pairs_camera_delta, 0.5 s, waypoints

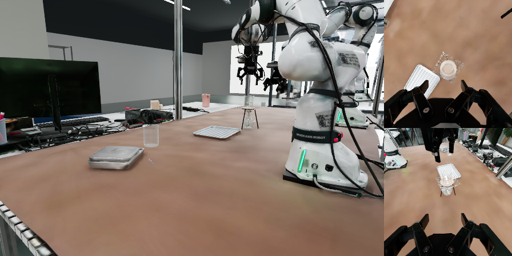R 525 -248 1562, -50 83 -25, -64 -16 75, 87. L 345 -258 1407, -2 97 22, 100 1 5, 88. Camera 310, 0 -98 -21

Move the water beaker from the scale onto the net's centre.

R: position x=+0 y=+0 z=+0 grip=+1 | L: position x=+6 y=-2 z=+5 rotation rx=-0.3 ry=+0.7 rz=-1.2 grip=-1
